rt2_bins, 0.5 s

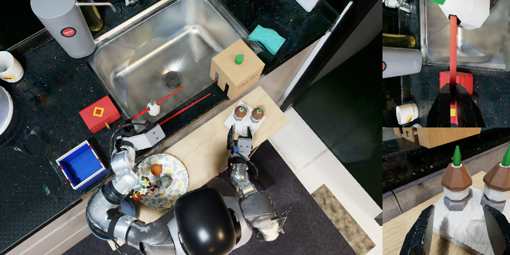R 276 -235 -35, 91 -41 -9, -41 -91 0, 52. L 362 120 141, 81 -22 -55, -59 -16 -80, 6. Camera 4 45 1070, 29 -10 -95, -33 -95 0

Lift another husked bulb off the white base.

0 128 128 128 128 128 128 82 128 128 128 129 127 129 255
